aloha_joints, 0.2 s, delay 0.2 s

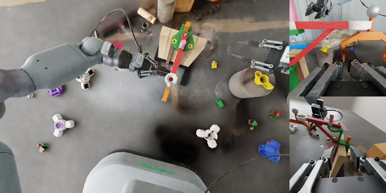R joints 6 28 -60 78 54 26 -53, 527 -146 440, 19 92 -35, 95 -8 30, 36. L joints 2 -44 75 -68 -81 -41 66, 421 35 368, -8 -100 0, -100 8 1, 7. Camera 289 69 967, 5 7 -100, 23 -97 -5
[0.033, -0.770, 1.316, -1.191, -1.405, -0.719, 1.144, 0.07, 0.102, 0.494, -1.047, 1.364, 0.949, 0.446, -0.919, 0.36]

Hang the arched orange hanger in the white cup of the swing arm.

[0.069, -0.793, 1.232, -1.139, -1.386, -0.676, 1.181, 0.00, 0.102, 0.494, -1.047, 1.364, 0.949, 0.446, -0.919, 0.36]
